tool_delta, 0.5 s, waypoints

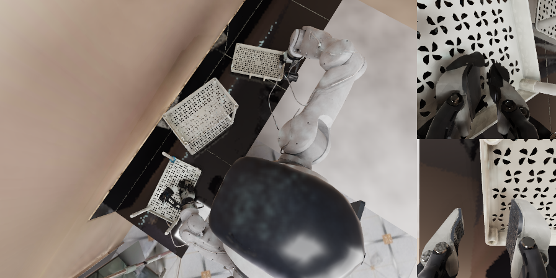R 410 1129 607, 1 100 5, -98 0 21, 41. L -115 1133 -5, -19 63 76, 53 -58 62, 4. Camera 1196, 0 98 18, 100 0 0

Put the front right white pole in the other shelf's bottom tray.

R498498497500499500501 L506527494503497505500
